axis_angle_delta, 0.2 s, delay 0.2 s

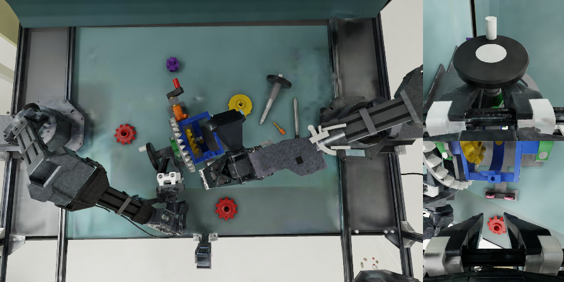R -130 -51 156, -1 26 -96, 35 -90 -25, 31. L -73 97 91, 99 10 2, -2 1 100, 21. Camera -161 -10 797, 16 -2 -99, -2 -100 2

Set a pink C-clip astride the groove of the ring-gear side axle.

right position: -1.3 -0.9 -5.1; rotation: -0.79 -0.61 -0.04 10.5; gripper: 3.3
left position: -0.3 0.1 -0.2; rotation: 0.18 -0.22 -0.96 0.9; gripper: 1.7
